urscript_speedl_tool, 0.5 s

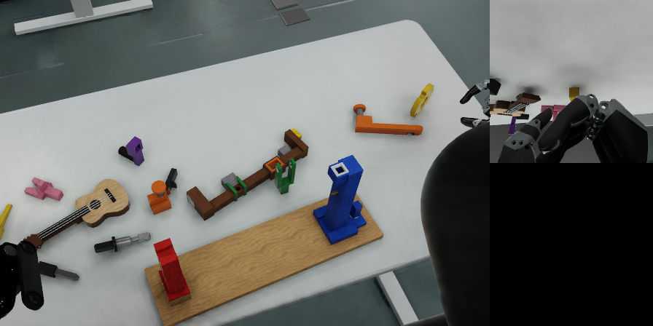R 357 652 568, -98 8 19, 17 -21 96, 28, tips -46 123 178, -51 174 197, -52 124 145, -72 130 134, -91 136 124. L -451 813 408, 15 69 71, -98 0 21, 51, tips 51 104 186, 54 188 196, 55 125 144, 76 130 135, 96 133 126. Camera 858, 0 82 58, 100 0 0

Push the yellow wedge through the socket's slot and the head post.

speedl(in_tool([0.000, 0.000, 0.000, 0.00, 0.00, 0.00]), a=5) # right
rq_move(165) # right
set_thumb([0.000, 0.000, 0.000]) # right
set_index([0.000, 0.000, 0.000]) # right
set_middle([0.000, 0.000, 0.000]) # right
set_ring([0.000, 0.000, 0.000]) # right
set_little([0.000, 0.000, 0.000]) # right
speedl(in_tool([0.000, 0.011, 0.006, -0.04, 0.02, -0.01]), a=5) # left
rq_move(100) # left
set_thumb([0.000, 0.000, 0.000]) # left
set_index([0.000, 0.000, 0.000]) # left
set_middle([0.000, 0.000, 0.000]) # left
set_ring([0.000, 0.000, 0.000]) # left
set_little([0.000, 0.000, 0.000]) # left
